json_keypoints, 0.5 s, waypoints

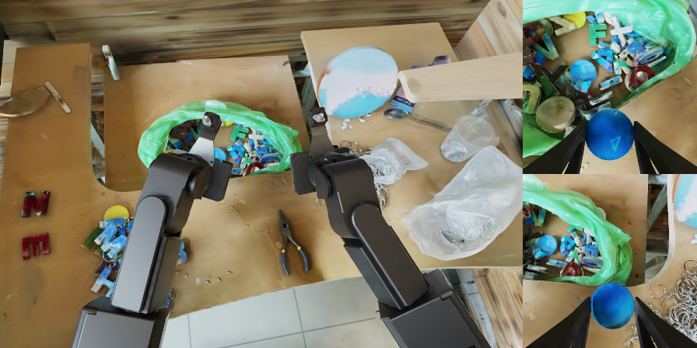R 581 -156 135, 59 10 -80, 17 -99 0, 43. L 579 15 109, 42 -33 -84, -43 -89 14, 46. Camera 272 20 750, 42 -13 -90, -10 -99 10
{"right": {"points": [509.2, -168.2, 230.6, 575.3, -124.7, 135.1, 585.8, -186.9, 134.8]}, "left": {"points": [528.9, 55.4, 210.4, 565.2, -14.2, 113.8, 593.8, 44.8, 104.7]}}

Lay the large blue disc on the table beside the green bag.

{"right": {"points": [507.9, -167.9, 229.5, 574.9, -126.0, 134.3, 584.8, -184.7, 134.1]}, "left": {"points": [451.7, 37.5, 201.3, 498.1, -22.8, 103.6, 526.4, 31.9, 102.6]}}
